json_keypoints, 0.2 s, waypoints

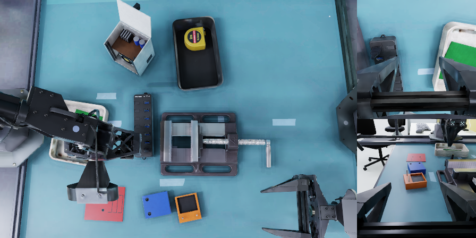R -200 -169 109, 1 100 -3, 100 -1 1, 70. L -64 179 91, -2 2 -100, 2 100 2, 57. Camera -152 4 806, 22 3 -98, 0 -100 -3
{"right": {"points": [-201.7, -289.2, 113.2, -244.9, -168.7, 108.7, -155.3, -169.9, 109.7]}, "left": {"points": [-61.3, 176.4, 210.8, -63.3, 217.6, 91.8, -64.7, 140.7, 90.0]}}

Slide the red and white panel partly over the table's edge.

{"right": {"points": [-200.7, -289.9, 112.7, -244.4, -169.5, 108.2, -154.4, -170.5, 109.2]}, "left": {"points": [-124.5, 202.9, 200.9, -121.8, 243.3, 81.4, -126.0, 165.6, 80.4]}}
